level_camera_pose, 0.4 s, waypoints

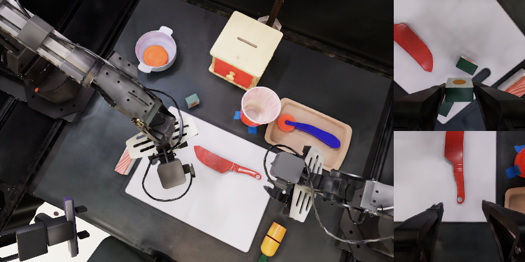R 175 610 36, -49 85 21, 38 -1 93, 52. L -67 628 103, 8 98 -16, -93 2 -36, 35. Camera 717, 0 97 23, 100 0 0
R544653259451585521538499593052 L483657276508598484407502464035

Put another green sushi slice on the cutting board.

R544653259451584521538499592053 L490662264507599484406501465026
